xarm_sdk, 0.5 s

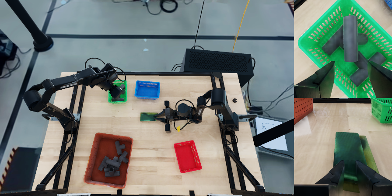R 52 -38 26, 1 96 -28, 100 -1 1, 13. L 207 219 105, 26 -24 -93, -66 -75 1, 38. Camera -297 13 1031, 43 0 -90, 1 -100 0
right.set_servo_cartesian([52.4, -37.9, 26.3, 177.7, -73.5, 91.5])
right.set_gripper_position(138)
left.set_servo_cartesian([207.5, 219.5, 105.4, 179.5, -20.9, -40.8])
left.set_gripper_position(400)

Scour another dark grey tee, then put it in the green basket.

right.set_servo_cartesian([52.0, -39.8, 22.3, 178.9, -71.6, 90.2])
right.set_gripper_position(129)
left.set_servo_cartesian([186.0, 222.6, 146.0, 179.8, -14.6, -41.1])
left.set_gripper_position(488)
